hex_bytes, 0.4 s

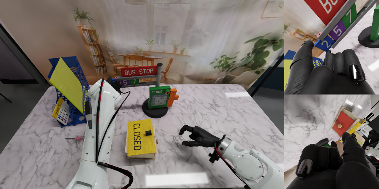R 194 579 250, -97 24 -3, -1 -17 -98, 38, tips 12 -113 201, 16 -163 199, -3 -121 122, 12 -123 89, 27 -118 103. L -152 442 493, -4 -4 100, 0 100 4, 57, tips -30 98 222, -29 166 205, -22 118 121, -8 119 114, 8 117 107. Camera 704, 0 73 68, 100 0 0

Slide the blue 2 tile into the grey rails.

8008008008008008008FB8008008008008008008008008008008008008008008006DF6977EF80593B6E75A0800800800800800800800800800800800800800800800
